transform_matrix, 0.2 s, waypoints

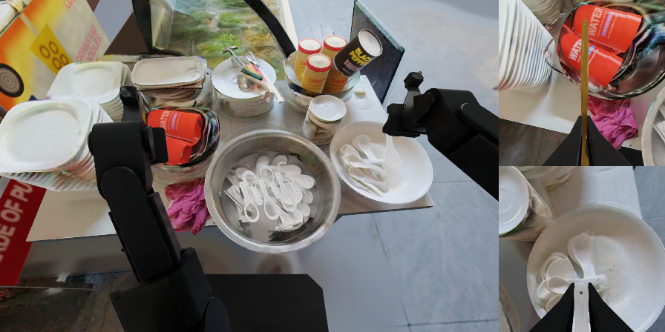R 596 -338 179, 41 -2 -91, -9 -100 -2, 14. L 489 254 241, 48 27 -83, 23 -96 -18, 4. Base. Camera 220 28 638, 50 0 -87, 0 -100 -1
right matrix: 0.906 -0.087 0.414 0.596 -0.088 -0.996 -0.017 -0.338 0.414 -0.021 -0.910 0.179; gripper: 0.014
left matrix: 0.846 0.230 0.480 0.489 0.107 -0.957 0.269 0.254 0.522 -0.176 -0.835 0.241; gripper: 0.004
base: 0.000 0.000 0.000

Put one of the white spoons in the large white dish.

right matrix: 0.889 -0.181 0.421 0.604 -0.170 -0.983 -0.064 -0.394 0.425 -0.014 -0.905 0.166; gripper: 0.000
left matrix: 0.834 0.252 0.491 0.500 0.119 -0.951 0.286 0.305 0.539 -0.180 -0.823 0.259; gripper: 0.000
